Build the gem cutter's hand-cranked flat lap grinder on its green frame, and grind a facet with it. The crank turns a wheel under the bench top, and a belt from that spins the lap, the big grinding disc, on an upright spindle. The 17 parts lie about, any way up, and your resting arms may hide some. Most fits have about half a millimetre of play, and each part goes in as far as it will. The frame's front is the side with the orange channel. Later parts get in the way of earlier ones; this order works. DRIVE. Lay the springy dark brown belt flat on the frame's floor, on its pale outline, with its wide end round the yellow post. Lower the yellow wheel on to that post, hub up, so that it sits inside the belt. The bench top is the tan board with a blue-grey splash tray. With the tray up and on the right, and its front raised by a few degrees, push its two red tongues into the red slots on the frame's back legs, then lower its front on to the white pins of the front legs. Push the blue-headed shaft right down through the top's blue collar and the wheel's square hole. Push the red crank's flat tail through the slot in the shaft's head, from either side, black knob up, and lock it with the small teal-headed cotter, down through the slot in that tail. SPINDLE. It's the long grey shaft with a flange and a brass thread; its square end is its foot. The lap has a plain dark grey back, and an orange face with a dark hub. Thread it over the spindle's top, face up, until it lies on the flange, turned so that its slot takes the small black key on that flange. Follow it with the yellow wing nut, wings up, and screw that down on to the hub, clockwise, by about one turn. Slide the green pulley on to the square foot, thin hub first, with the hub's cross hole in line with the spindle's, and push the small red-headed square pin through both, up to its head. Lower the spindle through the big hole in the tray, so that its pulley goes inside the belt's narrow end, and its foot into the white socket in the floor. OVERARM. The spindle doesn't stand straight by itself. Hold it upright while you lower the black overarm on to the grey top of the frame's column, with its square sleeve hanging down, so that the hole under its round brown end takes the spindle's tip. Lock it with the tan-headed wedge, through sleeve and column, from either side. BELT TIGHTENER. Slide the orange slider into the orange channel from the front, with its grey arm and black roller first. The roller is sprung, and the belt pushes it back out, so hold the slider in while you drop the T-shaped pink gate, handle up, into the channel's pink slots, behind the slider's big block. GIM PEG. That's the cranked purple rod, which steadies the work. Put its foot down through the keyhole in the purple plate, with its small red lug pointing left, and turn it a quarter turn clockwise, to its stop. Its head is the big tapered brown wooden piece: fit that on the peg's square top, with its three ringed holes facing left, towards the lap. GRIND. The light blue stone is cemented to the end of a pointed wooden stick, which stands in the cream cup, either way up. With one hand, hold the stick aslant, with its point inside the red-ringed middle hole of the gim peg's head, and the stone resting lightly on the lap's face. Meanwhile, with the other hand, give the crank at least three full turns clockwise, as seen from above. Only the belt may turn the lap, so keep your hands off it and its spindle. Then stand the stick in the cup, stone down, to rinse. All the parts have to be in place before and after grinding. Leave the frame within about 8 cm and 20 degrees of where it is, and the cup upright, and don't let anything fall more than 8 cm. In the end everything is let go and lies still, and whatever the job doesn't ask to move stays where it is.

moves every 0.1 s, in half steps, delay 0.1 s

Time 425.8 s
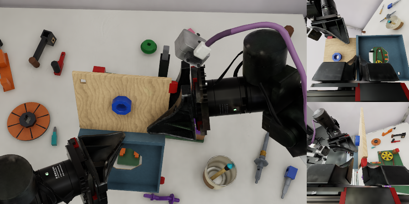C564 R502626307404527493502532595027 L491635302590516541499593464008

R504508501 L501494498
R504506501 L501494498
R503506499 L500496500
R500504500 L499496502
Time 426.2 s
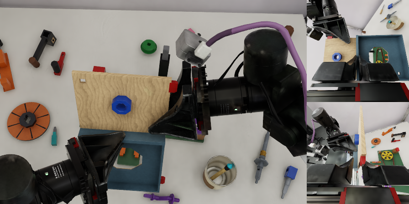C564 R503627307404528493503532595027 L491634302590516541500593464008

hold
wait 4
R522498500 L498512513487490498494
R543492500 L497524527473482497494
R563490506498502499540 L498536542460474495494
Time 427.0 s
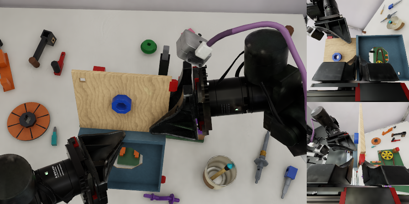C564 R504627307404528493503532595027 L491634302590516541501593463008

R572486507500502500540 L498544549454468493494
R553500526498504499540 L497544548455466492494
R532512546498508499526 L497542541458468491494
R515524563497510498522 L497536537462470489494
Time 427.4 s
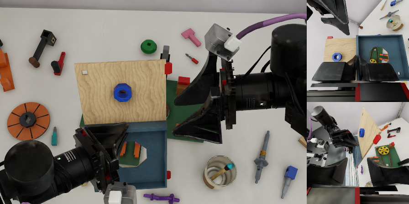C564 R514628311404529498508534594074 L492640308584523549508585448008

R504522555497508498511 L494524527472476491494
R502534569495512497500 L494524527472476491494
R502538576497514498500 L496524528473476489494
R508544589497518498500 L497526534471474490494
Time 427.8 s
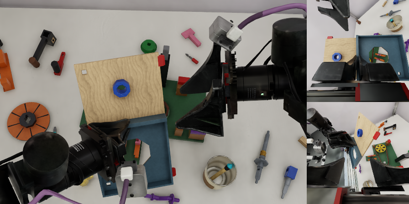C564 R516631318405531502514536592089 L493644312579527555516577438008

R504542577497516498500 L496524528477478492494
R506548581495518497500 L495526526477476492494
R508550582498520496500 L495524526476474489494
R513554595496524495500 L496526531473472487494
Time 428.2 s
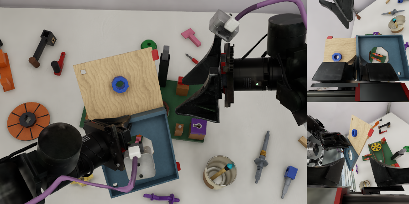C564 R518638328406532508520538590089 L493648315574532560525569432008

R510548582495522497500 L497522527478476490494
R512552583495522497500 L494524527479474488494
R516554580495522497500 L494524527477474487494
R521558591495526497500 L495526533476470486494
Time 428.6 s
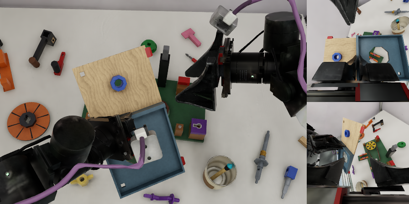C564 R520645337407534515529540587089 L494652318568536564535561428008

R518550577495522497500 L496520528479474488494
R519556575495522497500 L494524527479474488494
R524556576495524497500 L494524527480472487494
R530564585495526497500 L493528532478468486493
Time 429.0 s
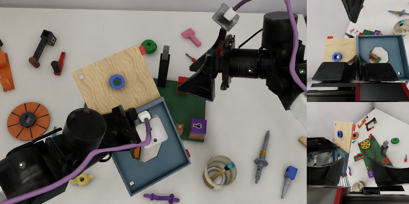C564 R523651345409536521536542584089 L495655322563539567543553427008

R523556573494522498500 L492522526482474488493
R526560573494524498500 L492526526482472488494
R530560570496524499500 L491524528482470488494
R537566578497528498500 L492528531479466484494
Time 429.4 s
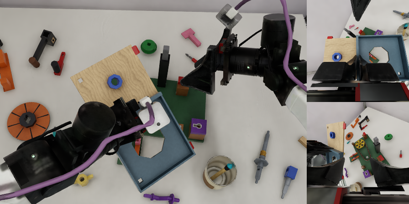C564 R527660353412538528544544578089 L495660325557543570555544429008

R531554569497524498500 L492524526483472489494
R532558567497524498500 L489528527482470488493
R536560565497524498500 L489528527483468486494
R544570570496528499500 L489532531481464485494
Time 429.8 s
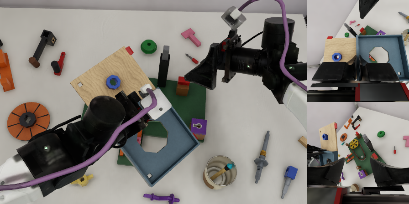C564 R532668360415540535552545573089 L496663329550546573565536433008

R537560560496524499500 L488528526484470487494
R539562557494524498500 L486530524484470487494
R542560557497524498500 L487528527486468486494
R550568562497528498500 L487532530484464484494
